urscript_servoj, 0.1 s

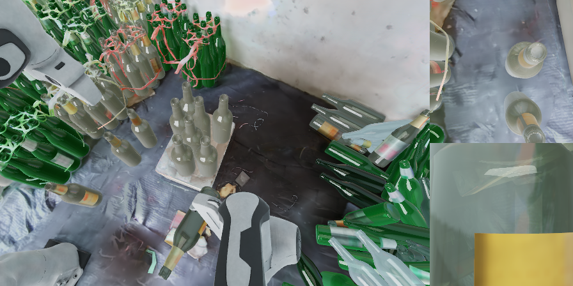R joints 0 -20 -5 -167 64 117 13, 301 -170 230, 0 82 -57, -33 -54 -77, 66. L joints 2 -11 -5 -123 -1 112 54, 492 249 405, 0 1 -100, -20 -98 0, 51. Camera 269 -223 866, 39 12 -91, 30 -95 0
servoj([-0.0038, -0.3520, -0.0811, -2.9110, 1.1199, 2.0487, 0.2224]) # right
rq_move(38) # right
servoj([0.0301, -0.1973, -0.0877, -2.1515, -0.0159, 1.9527, 0.9407]) # left
rq_move(87) # left

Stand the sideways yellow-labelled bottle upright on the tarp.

servoj([0.1039, -0.2522, -0.0469, -2.9169, 1.3748, 1.9801, 0.3034]) # right
rq_move(171) # right
rq_move(85) # left
